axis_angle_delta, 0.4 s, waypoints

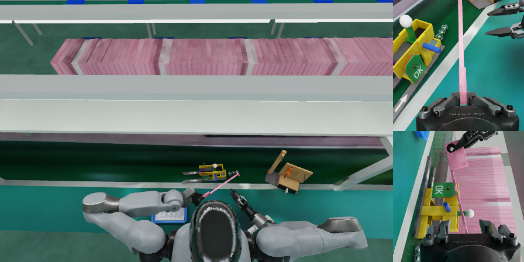R 321 -147 163, 78 62 -11, 10 6 99, 51. L 296 23 146, 32 -51 -80, -85 -53 0, 12. Camera -81 37 1383, 57 3 -82, 2 -100 -2

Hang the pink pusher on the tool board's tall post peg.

right position: -0.2 0.2 -0.5; rotation: -0.46 -0.78 0.42 8.6; gripper: 5.6
left position: 1.8 -4.8 0.4; rotation: -0.19 -0.21 0.96 3.9; gripper: 0.0
